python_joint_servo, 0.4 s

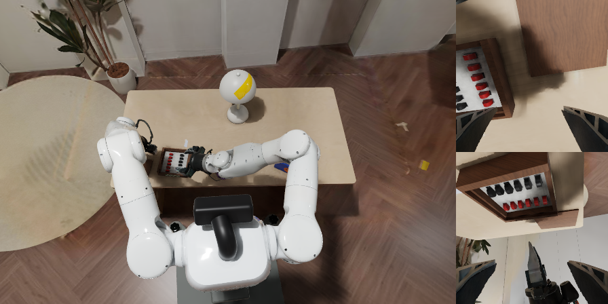R joints 3 -75 -40 -97 -83 10 13, 433 176 145, 39 78 -50, -90 45 0, 83. L joints -25 -75 103 -71 38 -19 33, 516 342 105, 20 -10 -97, 33 94 -3, 70. Camera -133 0 1251, 47 -3 -88, -6 -100 0
right.servo_j([0.053, -1.311, -0.690, -1.685, -1.444, 0.169, 0.225])
right.gripper.move(0.083)
left.servo_j([-0.439, -1.307, 1.800, -1.235, 0.668, -0.334, 0.578])
left.gripper.move(0.070)

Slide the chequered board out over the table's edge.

right.servo_j([0.053, -1.311, -0.690, -1.685, -1.442, 0.169, 0.226])
right.gripper.move(0.084)
left.servo_j([-0.232, -1.244, 1.803, -0.930, 0.637, -0.474, 0.642])
left.gripper.move(0.069)
